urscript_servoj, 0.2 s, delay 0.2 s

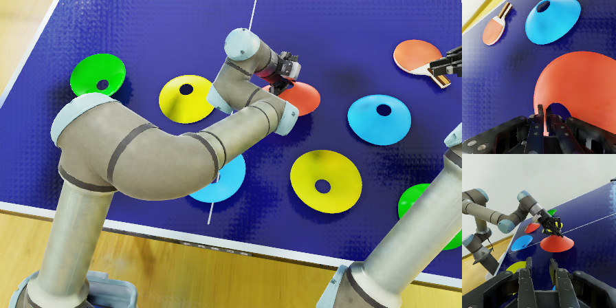R joints 48 -43 44 -29 -48 47, 635 -453 267, -4 94 -33, 89 -12 -44, 31. L joints 55 -46 79 -156 -103 -103, 735 -118 91, 30 -48 -82, -83 30 -47, 6. Camera -3 24 1023, 47 3 -88, 1 -100 -3
servoj([0.8359, -0.7448, 0.7688, -0.4979, -0.8361, 0.8251]) # right
rq_move(166) # right
servoj([0.9595, -0.8045, 1.3853, -2.7289, -1.7938, -1.7958]) # left
rq_move(238) # left

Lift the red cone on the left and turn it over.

rq_move(168) # right
servoj([1.0239, -0.8207, 1.3572, -2.6538, -1.9616, -1.9739]) # left
rq_move(255) # left
